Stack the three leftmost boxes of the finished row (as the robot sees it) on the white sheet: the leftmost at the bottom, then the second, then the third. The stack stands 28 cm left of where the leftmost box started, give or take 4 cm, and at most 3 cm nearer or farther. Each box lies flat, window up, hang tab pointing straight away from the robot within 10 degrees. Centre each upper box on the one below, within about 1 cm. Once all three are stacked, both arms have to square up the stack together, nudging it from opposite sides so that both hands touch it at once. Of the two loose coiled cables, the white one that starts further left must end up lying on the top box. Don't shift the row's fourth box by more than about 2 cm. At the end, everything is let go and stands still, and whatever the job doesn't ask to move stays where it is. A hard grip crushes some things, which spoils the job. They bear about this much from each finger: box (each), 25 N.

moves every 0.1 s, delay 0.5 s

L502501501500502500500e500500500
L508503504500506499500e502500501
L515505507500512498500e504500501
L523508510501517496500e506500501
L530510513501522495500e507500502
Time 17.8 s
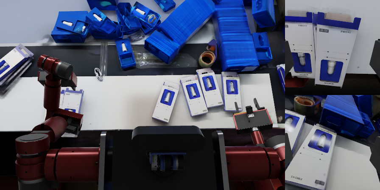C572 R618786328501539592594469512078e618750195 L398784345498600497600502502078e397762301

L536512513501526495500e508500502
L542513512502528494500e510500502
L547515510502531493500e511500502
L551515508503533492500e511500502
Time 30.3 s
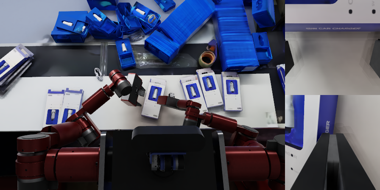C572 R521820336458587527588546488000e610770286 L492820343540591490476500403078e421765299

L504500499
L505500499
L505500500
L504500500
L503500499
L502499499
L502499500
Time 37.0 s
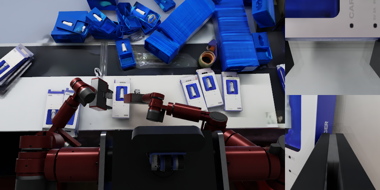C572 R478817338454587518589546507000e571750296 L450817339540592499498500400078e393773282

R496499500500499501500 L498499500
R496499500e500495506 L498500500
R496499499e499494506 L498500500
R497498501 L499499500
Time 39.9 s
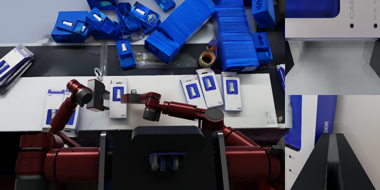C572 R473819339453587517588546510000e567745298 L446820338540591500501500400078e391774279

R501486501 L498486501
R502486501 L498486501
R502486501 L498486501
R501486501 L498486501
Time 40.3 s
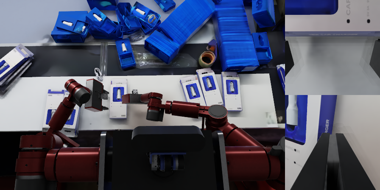C572 R475817338453587516588546510000e571744302 L444818338541591500501500400078e390774279

R501486501 L498486501e505499505
R501491501 L499492501e506500502
R500497501 L501497501
Re498503496
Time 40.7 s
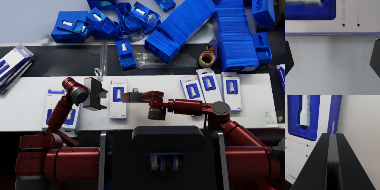C572 R476811338453587516588546510000e573743305 L443812338541591500501500400078e390773281

Re498504496
hold
hold
hold
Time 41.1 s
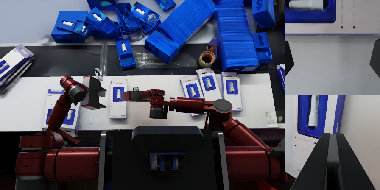C572 R477807339453587517588546510000e574742307 L443807338541591500501500400078e391773282

hold
R508502504500499498500e504502501
R529506516503498495500e517507505
R555510531506497492500e535513509
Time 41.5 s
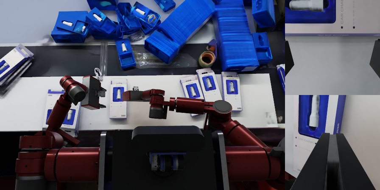C572 R476807339453586516588546510000e575743306 L443807338541591500501500400078e391773282

R580512542508497489500e549517510
R598509547509498486500e559518507
R611504548510499484500e564516503
R613497543510500485500e564513498
R606492535509501485500e558510493
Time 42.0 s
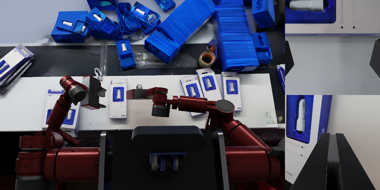C572 R485809344457588519590541514000e580745307 L443807338541591501501500400078e391773282

R586490524507501488500e544506492
R551493513504501493500e527503494
R520498505502501497500e510501498
R504500501
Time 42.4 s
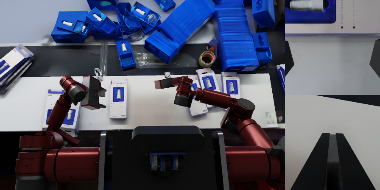C572 R528811363476592531596517523000e603752310 L442807338541591501501500400078e391773282

hold
hold
hold
R500502499500500500540
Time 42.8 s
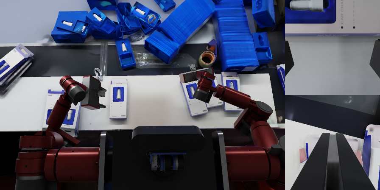C572 R558807373490591539597500523000e620754308 L443807338541591501501500400078e391773282

R500504499500500500540
R500505500500500500536
R501504500500500500516
R501504500
R500504500
R500503500
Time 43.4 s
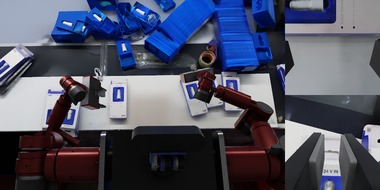C572 R558808373491591540597500523024e620754307 L443807338541591501501500400078e391773282

R500502500
R500502500
R500503500
R500503500
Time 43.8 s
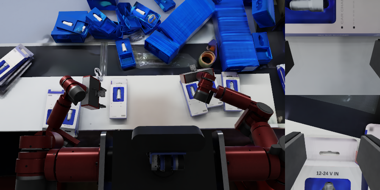C572 R558809373490591540597500523050e621755307 L443807338541591501501500400078e391773282

R500503499
R500502499
R501502500
R501503500
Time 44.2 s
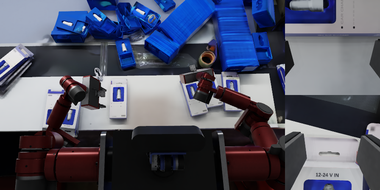C572 R558810373490591540597500523050e620755307 L443807338541591501501500400078e391773282

R500503500
R500503500
hold
hold
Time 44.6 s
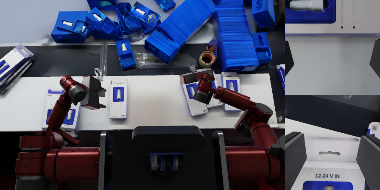C572 R558811373490591540597500523050e620755306 L443807338541591501501500400078e391773282

hold
hold
hold
R500503499
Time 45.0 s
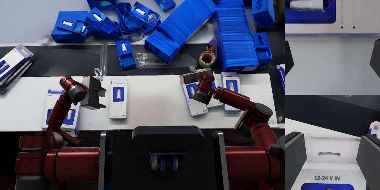C572 R558812373490591540597500523050e620756306 L443807338541591501501500400078e391773282

R500506498
R500510499
R500513499
R500509499
R501505497
R501503496
R502502492499503500500
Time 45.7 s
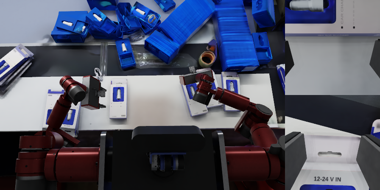C572 R558814372490591540597500523050e620756305 L443807338541591501501500400078e391773282

R503501488499505500500
R503500487500504500500
R503500488500504500500
R503500490500504501500
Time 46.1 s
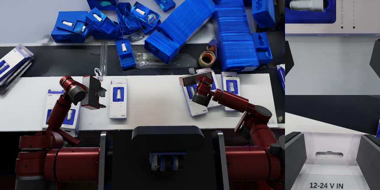C572 R558818371491591540597500523050e620758304 L443807338541591501501500400078e391773282

R502500491500503501500
R502500494
R500495498500501500460
R500490501500501500460
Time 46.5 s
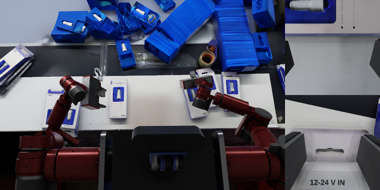C572 R560818367494591540598499517050e621759302 L443807338541591501501500400078e391773282

R499487500500501500467
R500486499500500500485
R500486498
R501486498
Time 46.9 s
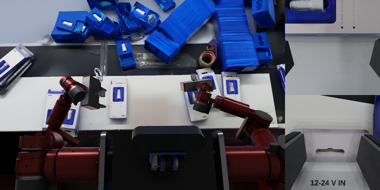C572 R561818363495591540599500514042e622761300 L443807338541591501501500400078e391773282

R500492500
R500498501
hold
hold
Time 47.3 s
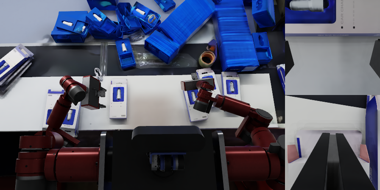C572 R561813363495592540599499513000e622760301 L443807338541591501501500400078e391773282

R506502489497501501500e506502496
R521508461487501501500e518505488
R537511432478500501500e531507479
R543505418475498500500e537506474
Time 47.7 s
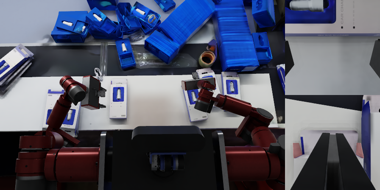C572 R561810362495592540599500513000e623759301 L442807338541591501501500400078e391773282

R542499425478496499500e534504475
R527496452487496500500e523502482
R511498483496499500500e509501492
R502500498
hold
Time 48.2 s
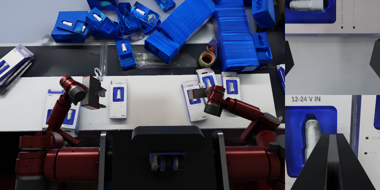C572 R572813341494598517599503513000e631761296 L442807338541591501501500400078e391773282

hold
hold
R500505500 L504500500
R499511499 L508500500
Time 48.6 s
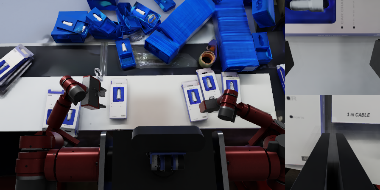C572 R581812324495600500598505517000e639762290 L442807338541591501501500400078e391773282

R500510498 L507500500
R501511498 L507500500
R501514499 L508500500
R499510499 L508500500
R497505499 L508500500
R492502496499503500500 L509500500
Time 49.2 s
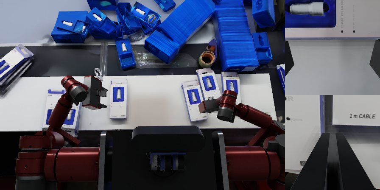C572 R581814324494600500599505516000e639763289 L444807338541591501501500400078e392773283

R489501494499508500500 L509500500
R490501495499507500500e487508495 L507500499
R493501500e490506497 L507500499
R494500505501501500500 L507500500
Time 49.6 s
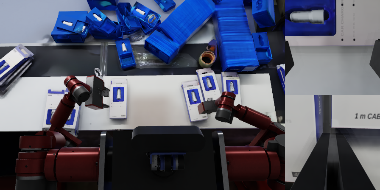C572 R581819324495600500599505516000e639764287 L447807338541591501501500400078e394773283

R496499504501502500500 L507500500
R497500500 L508500500e511501500
R496500505501501500500 L509500500e512501500
R495500511502502500500 L510500499500501500500
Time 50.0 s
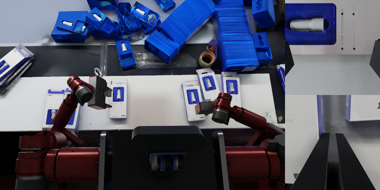C572 R577819322495600499600505508000e635766286 L451807338541591501501500400078e396773284

R495500513503501500500 L509500499
R496500513503501500500 L509500500
R496501513503501500500 L509500500
R495501513 L509500500
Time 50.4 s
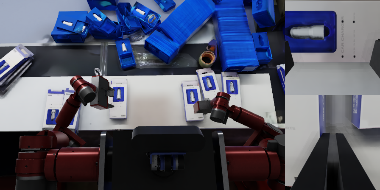C572 R576819324495600501600505506000e633766287 L454807338540591501501500400078e399774284

R495500512502501500500 L510500500
R497499508 L507500499
R497500508502499501500 L506500499
R496501512503499502500 L508500500
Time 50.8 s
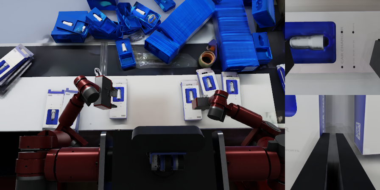C572 R574819329494600505600505503000e631766289 L458807338540592500500500400078e402774285

R496501513502499502500 L509500500
R498500509501499502500 L506500500
R493500503501500505500 L506500499
R488501500500500509500 L509500499
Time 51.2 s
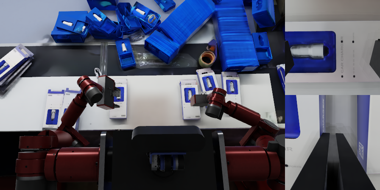C572 R572819334494599508600506503000e630765291 L461807338540592500500500400078e404774285

R487501499500500510500 L510500500e511500500
R491501499500500507500 L507500500500501499500
R490502498500500507500 L508500499
R487501499500500509500 L508500500
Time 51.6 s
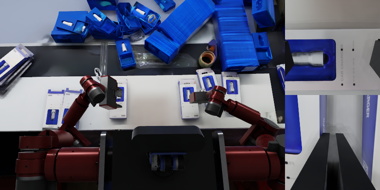C572 R569819338489599511599510504000e630765292 L464807338540592500500500400078e406773286

R487501499499500510500 L509500500
R490501499500501508500 L507500500
R491502499500500507500 L507500499
R488502499500499508500 L509500500
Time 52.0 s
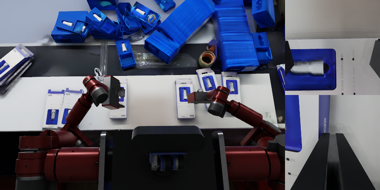C572 R564819338476596511597524504000e632766288 L467807338541591500499501400078e409773286

R488502500500500508500 L510500500
R490501500500500507500 L507500500
R489501500500500503500 L507500499
R488501500 L508501499
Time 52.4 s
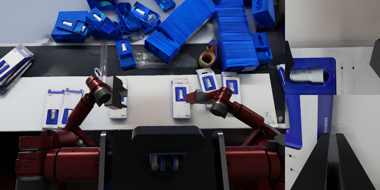C572 R558819338463592511593537504000e633767285 L471807338541591500499501400078e411773286

R486500499 L509501500
R485500499 L509501500
R485500500 L508501500
R486500500 L508501499
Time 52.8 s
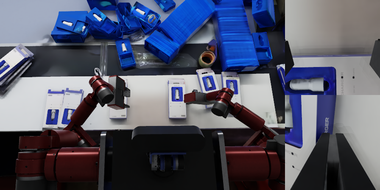C572 R553820338453588511588547504000e633768283 L474807338541591500499501400078e413773287

R486500500 L509501499
R489500499 L506501500
R489500499 L505504500
R487500500 L505506500
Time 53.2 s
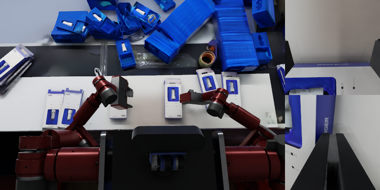C572 R547820338453588511588547504000e629769284 L478808338541591500499500400078e416772287

R486500500 L505507499
R486500500 L506507499
R485500500 L506507499
R485500500 L506507500
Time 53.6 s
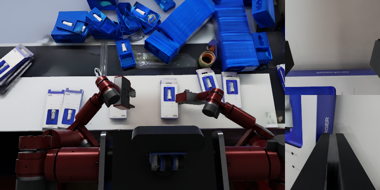C572 R542820338453588511588547504000e625769285 L481808338541591500499501400078e417772287

R486500500 L506507500
R490500500 L504505499
R490500499 L503504499
R489500499 L504505499
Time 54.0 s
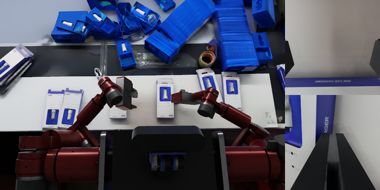C572 R537820338453588511588547504000e621769287 L483811338541591500499501400078e418772287

R490500500 L504505499
R491500500 L504505499
R491500500 L504505500
R492501500 L503504500
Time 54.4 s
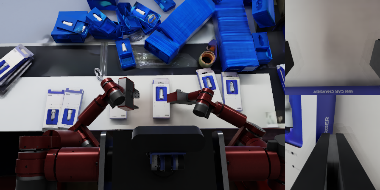C572 R531820338453588511588547504000e616769288 L485814338541591500499500400078e419772287

R493501500 L503503499
R494500499 L503503499
R494500499 L502503500
R495500500 L502503500
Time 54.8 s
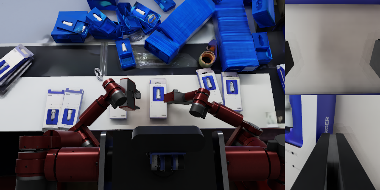C572 R527820338453588511588547504000e613769289 L487816338541591500499500400078e420772286

R495500500 L502502499
R496500500 L502502499
R496500500 L501502500
R497501500 L501502500
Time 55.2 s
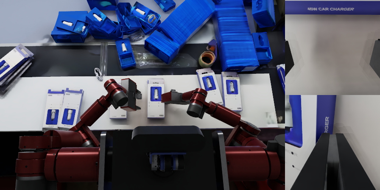C572 R524820338453588511588547504000e611769290 L488817338541591500499500400078e421772286

R497501500 L501502500
R497500499 L501501500
R497500499 L501501500
R498500500 L501501500
